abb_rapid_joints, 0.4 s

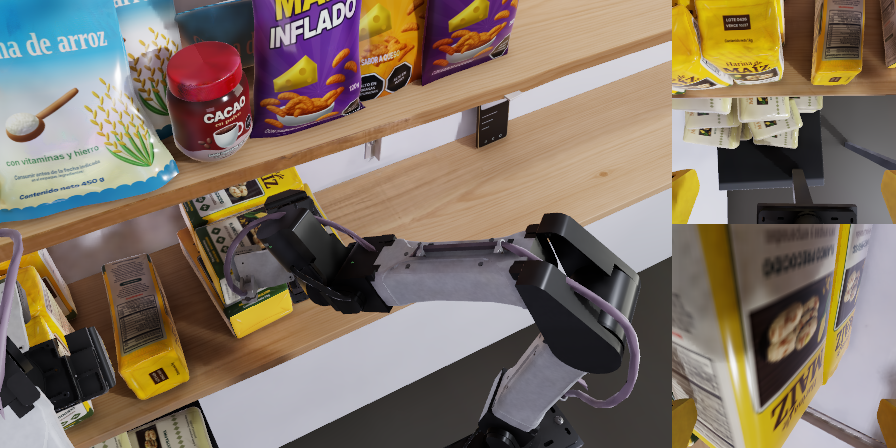R joints 37 85 49 -5 34 -68, 369 -65 169, 85 -5 -53, 53 2 85, 94. L joints 22 64 93 -93 11 19, 190 272 328, 47 -1 -88, 1 -100 2, 94. Camera -175 119 915, 56 -27 -78, -43 -90 0
T_ROB_R: MoveAbsJ [37.3,84.6,49.4,-4.7,34.1,-68.3], vmax, fine, tool0;
T_ROB_R: g_MoveTo 94.0;
T_ROB_L: MoveAbsJ [22.2,63.9,92.8,-93.5,11.2,18.9], vmax, fine, tool0;
T_ROB_L: g_MoveTo 93.9;

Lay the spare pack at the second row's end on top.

T_ROB_R: MoveAbsJ [41.5,73.5,47.8,-18.6,34.0,-56.7], vmax, fine, tool0;
T_ROB_L: g_MoveTo 93.6;
